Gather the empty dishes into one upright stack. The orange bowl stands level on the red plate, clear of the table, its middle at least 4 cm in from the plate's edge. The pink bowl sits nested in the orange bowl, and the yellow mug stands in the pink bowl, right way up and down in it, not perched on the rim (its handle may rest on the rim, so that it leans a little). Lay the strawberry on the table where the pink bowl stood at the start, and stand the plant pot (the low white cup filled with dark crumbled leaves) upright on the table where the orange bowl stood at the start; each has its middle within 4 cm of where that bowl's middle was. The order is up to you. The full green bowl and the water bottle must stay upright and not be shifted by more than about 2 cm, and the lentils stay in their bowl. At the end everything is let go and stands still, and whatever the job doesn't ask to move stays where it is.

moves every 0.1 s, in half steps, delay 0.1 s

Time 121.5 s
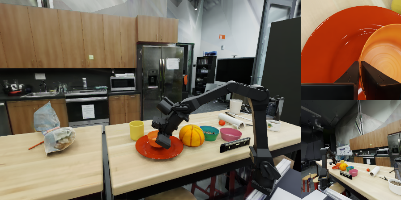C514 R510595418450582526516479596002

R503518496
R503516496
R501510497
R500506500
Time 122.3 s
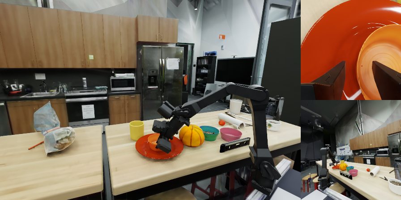C514 R510599417450582527516479596035

R498468501
R498466501
R498476501
R500488500
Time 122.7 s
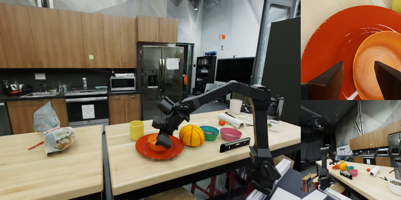C514 R510593417450582527516479596036

hold
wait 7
R519490517501504497500
R573462556502512495500
R641432593500524491500
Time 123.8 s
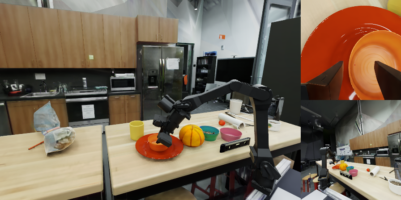C514 R511592418450582527517479596036

R694418597499530489500
R708422570497530488500
R682438534498526490500
R619462508499516494500
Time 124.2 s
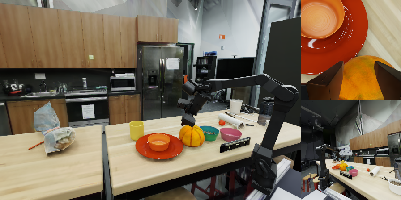C514 R550575437463586536535477591036

R548484499499506498500
R508498498
hold
hold
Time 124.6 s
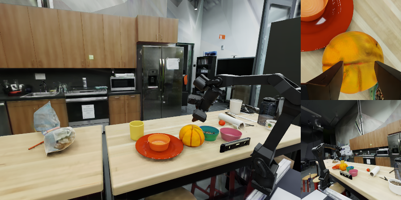C514 R560571437466587537539477589036

hold
R508504503500502500500
R534510515499508498500
R566518527499514494500
R595526533498520490500
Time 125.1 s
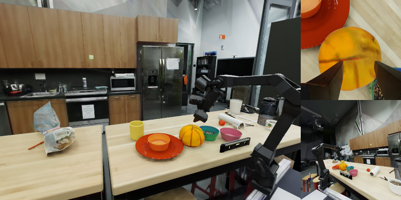C514 R565573439468587538543478588036

R617534529495524489500
R629538521494526492500
R632538509492526493500
R629538497492528493500
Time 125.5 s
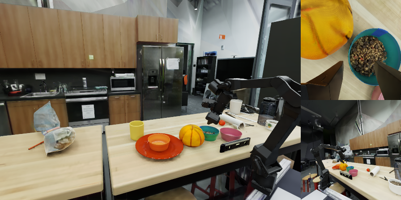C514 R588579444480590539556477580036

R616534488493526494500
R595530482494522496500
R571524482495516498500
R542514487496508497500
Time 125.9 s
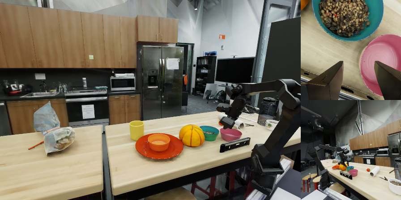C514 R610586442490592537568479570036

R517504494
hold
hold
hold
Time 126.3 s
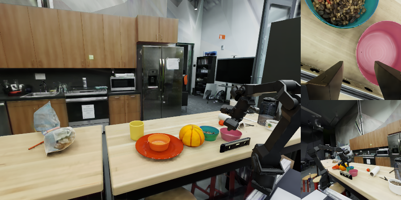C514 R613587441491593537569479569036

hold
R499516507
R498550523
R497576530500502500500
R498566523
R498532510
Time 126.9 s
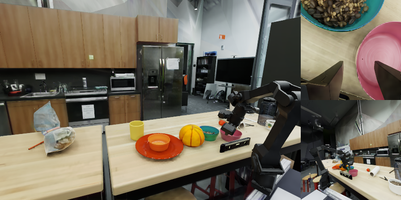C514 R613595444491593537569479569036

R499506503
R500500500
hold
hold
R500500500500500500464
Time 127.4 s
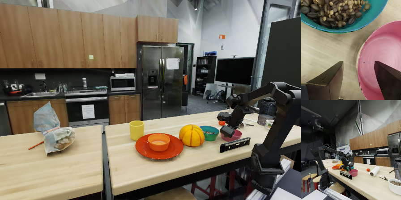C514 R613599446492593537570479568036

R499502498500500500464
R500500500500500500479
hold
hold
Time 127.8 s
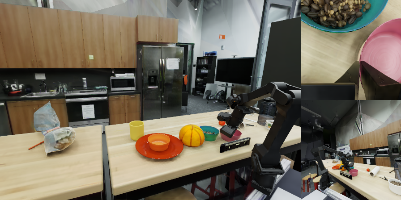C514 R613599446492593537570479568001

hold
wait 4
R498490501
R494460501
R492426497500498500500
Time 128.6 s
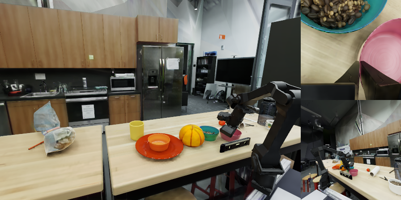C514 R613599446492593537570479568001

R489402492500494500500
R490398483500494500500
R490410478
R491442482500498500500
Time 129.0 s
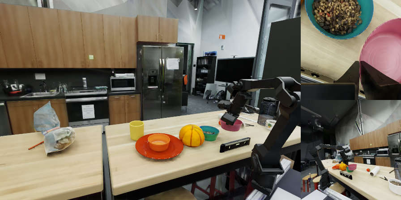C514 R611582444491593536568479570001

R496476491
R501496497
hold
hold
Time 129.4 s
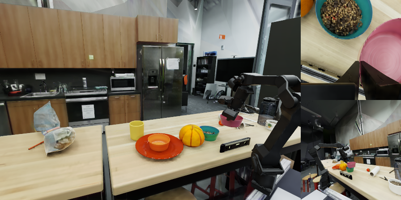C514 R610574442490593536567479571001

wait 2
R493498503500494500500
R469490510500480500500
R438482518500464500500
R406478522497446499500
R379474519497432499500
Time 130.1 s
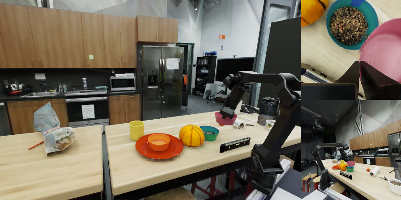C514 R601572444484593534554479582001

R353474512497420499500
R335474498497412499500
R324480479497408499500
R320486456498408501500
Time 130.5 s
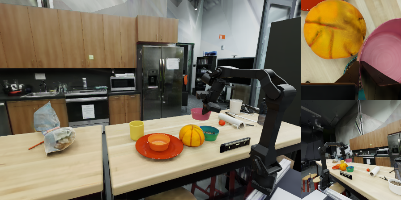C514 R571567446470593518501481598001

R327490438501412502500
R340496423501418502500
R361500415499424503500
R389502420499438503500
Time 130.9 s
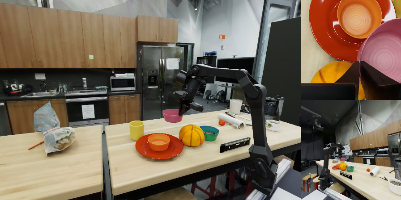C514 R541565435463593500450481585001

R420504434499454503500
R454504460501472502500
R483500483501488502500
hold
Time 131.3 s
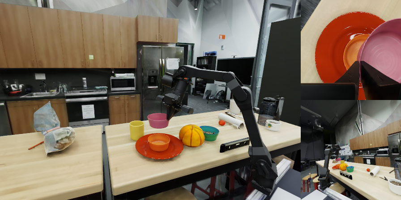C514 R524566421464592486425481563001

hold
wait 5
R498510501
R494540505
R490578507
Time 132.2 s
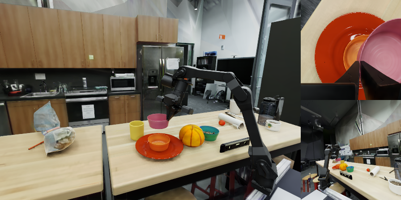C514 R524567421464592486424480562001

R494602505
R499606498
R506594495
R508562494
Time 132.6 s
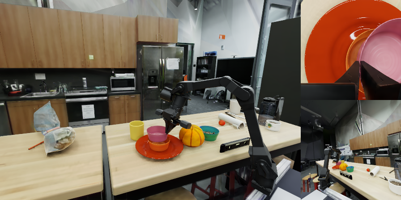C514 R523587421465592485424481562001

R504524498
hold
hold
hold
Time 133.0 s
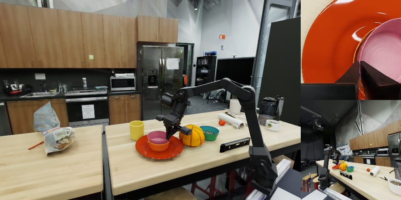C514 R524593420464592486424480562001

hold
R500504500
R500508500
R500506500500500500535
R502502499500502500535
R501488502500502500527
R500478500500500500505
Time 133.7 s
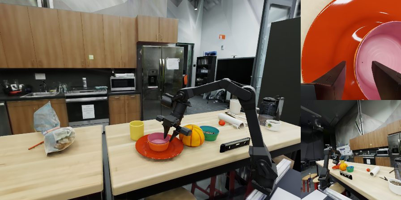C514 R524593420464592486424480562034

R500470500
R500472500
R500480500
R500490500
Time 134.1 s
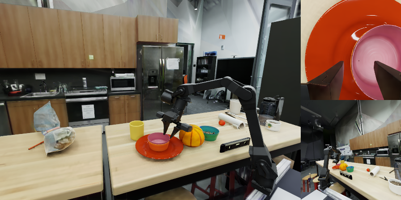C514 R524588421464592486425480563035

hold
hold
hold
hold
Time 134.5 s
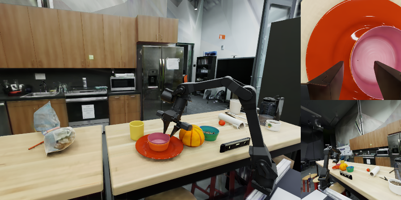C514 R524587421464592486425480563035

R498502501500502500500
R492500506498508501500
R483496515497516504500
R473492522497526508500
R463490529498532510500
R458488533494536511500
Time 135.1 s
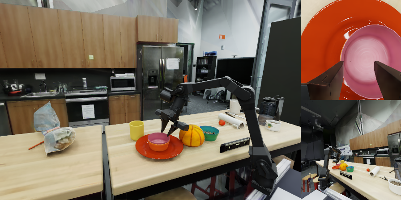C514 R520586424460591490434479572035

R453484536493540514500
R450480539491544518500
R448478540490546520500
R448476540486548522500
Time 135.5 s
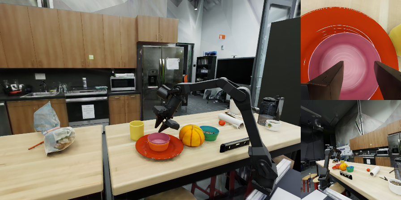C514 R510583431449586499459477589035

R446474541484546523500
R449472537482544524500
R453474537482542524500
R456472534484538523500
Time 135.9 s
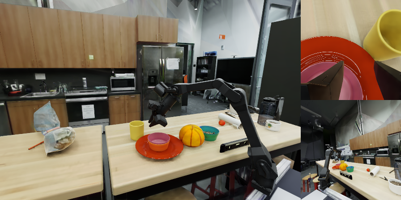C514 R501580438440579508489482598035

R461476529484532523500
R467476524485528520500
R474478521486522518500
R483486515488516512500
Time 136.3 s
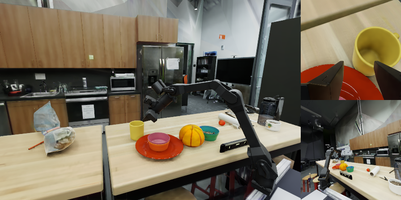C514 R492574445431570516517494598035

R488490508494510507500
R495496503
R500498500
hold
